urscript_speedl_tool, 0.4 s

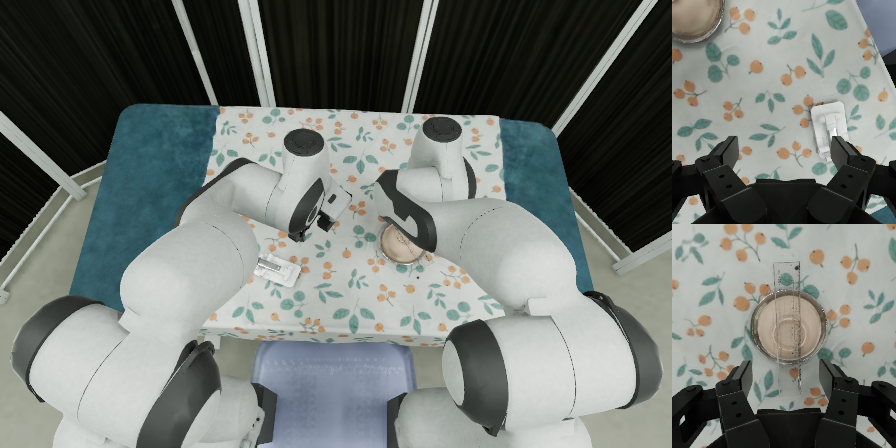R 196 952 487, 2 100 1, -89 2 -46, 58. L -54 939 443, 0 100 0, -57 0 -82, 82. Camera 1144, 0 90 43, 100 0 0

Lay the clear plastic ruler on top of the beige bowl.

speedl(in_tool([0.000, 0.000, 0.000, -0.01, 0.00, -0.01]), a=5) # right
rq_move(80) # right
speedl(in_tool([0.000, 0.000, 0.000, 0.00, 0.00, 0.00]), a=5) # left
rq_move(9) # left
